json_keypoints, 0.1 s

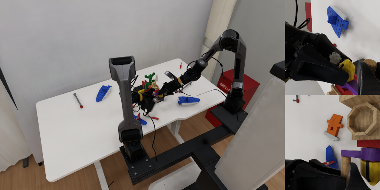R 254 -4 123, 30 70 -65, 5 -69 -72, 35. L 226 48 119, 5 -87 -50, -4 49 -87, 14. Camera -392 449 840, 66 -33 -68, -45 -89 0
{"right": {"points": [218.4, -88.0, 201.3, 253.0, 14.7, 142.9, 255.8, -23.1, 103.6]}, "left": {"points": [221.0, 152.2, 178.8, 225.8, 56.5, 104.5, 227.0, 39.6, 134.2]}}

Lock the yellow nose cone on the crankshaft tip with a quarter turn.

{"right": {"points": [209.5, -108.2, 215.6, 243.1, -6.2, 155.7, 245.7, -43.4, 117.5]}, "left": {"points": [221.3, 151.2, 176.5, 226.5, 55.3, 102.9, 227.8, 39.5, 130.3]}}
